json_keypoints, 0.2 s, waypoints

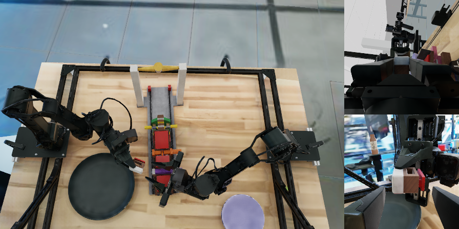R -136 52 170, 33 94 7, 94 -32 -11, 49. L -122 118 174, -76 -65 -1, -8 11 -99, 26. Camera -307 -1 1037, 40 -1 -92, 1 -100 2
{"right": {"points": [-175.7, -60.5, 161.9, -168.5, 63.6, 174.1, -103.5, 41.3, 166.4]}, "left": {"points": [-30.8, 196.3, 174.7, -123.9, 120.8, 151.1, -120.0, 115.8, 196.8]}}

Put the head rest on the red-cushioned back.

{"right": {"points": [-173.0, -50.6, 162.9, -166.8, 73.7, 175.2, -100.6, 51.3, 167.1]}, "left": {"points": [-30.8, 196.2, 174.5, -122.8, 119.3, 163.9, -121.1, 117.2, 183.7]}}
